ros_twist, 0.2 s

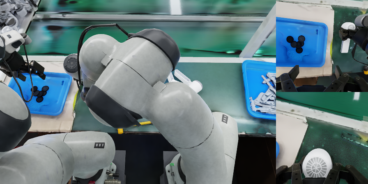R 449 272 37, 42 6 -91, 26 -96 5, 61. L 319 449 224, 4 -17 -99, 1 -99 17, 88. Camera -99 -5 907, 47 3 -88, 2 -100 -2

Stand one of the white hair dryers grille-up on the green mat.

right_twist: {linear: {x: 0.000, y: -0.001, z: -0.016}, angular: {x: 0.00, y: 0.00, z: 0.00}}
right_gripper: {position: 0.020}
left_twist: {linear: {x: 0.000, y: 0.000, z: 0.000}, angular: {x: 0.00, y: 0.00, z: 0.00}}
left_gripper: {position: 0.088}
